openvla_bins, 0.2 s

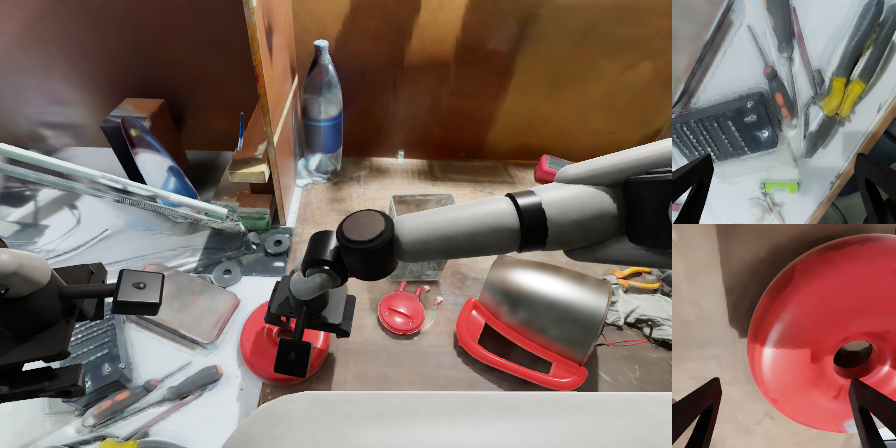R -37 169 545, 1 69 72, -98 -13 13, 82. L -289 145 381, -6 70 71, 25 70 -67, 89. Base. Camera 557, 0 -70 -72

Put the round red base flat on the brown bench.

129 132 132 128 128 128 230 128 128 128 128 128 128 255 128 128 128
